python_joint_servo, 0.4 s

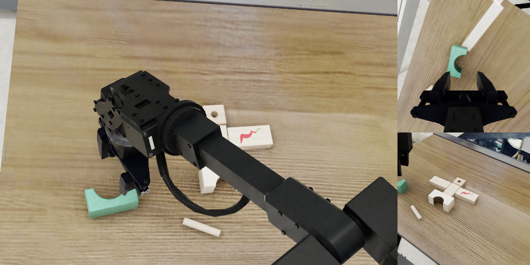R joints 35 11 21 4 60 97, 241 185 65, -7 3 -100, 90 44 -5, 44. Camera -8 212 738, 39 -16 -90, -6 -99 15
arm.servo_j([0.608, 0.198, 0.368, 0.075, 1.040, 1.685])
arm.gripper.move(0.044)

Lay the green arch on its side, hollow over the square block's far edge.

arm.servo_j([0.740, 0.207, 0.393, 0.028, 0.983, 1.989])
arm.gripper.move(0.045)
